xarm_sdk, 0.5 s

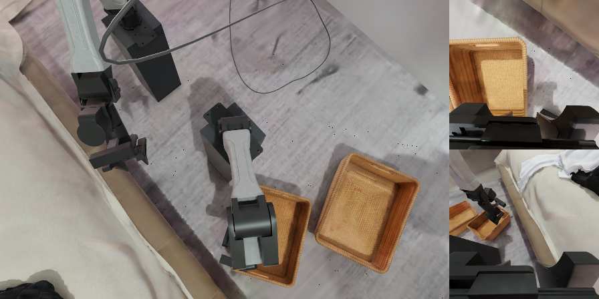R 267 147 476, 26 68 -68, 93 -38 -2, 55. L 144 482 190, 6 5 -100, 50 -86 -1, 55. Camera 172 411 1252, -15 -17 -97, -75 66 0
right.set_servo_cartesian([267.4, 147.4, 476.2, -178.5, -46.8, 66.8])
right.set_gripper_position(629)
left.set_servo_cartesian([143.7, 482.3, 189.9, -179.6, -4.4, 30.2])
left.set_gripper_position(634)

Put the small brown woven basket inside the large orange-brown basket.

right.set_gripper_position(623)
left.set_servo_cartesian([147.0, 481.5, 118.5, -180.0, -3.6, 30.8])
left.set_gripper_position(624)
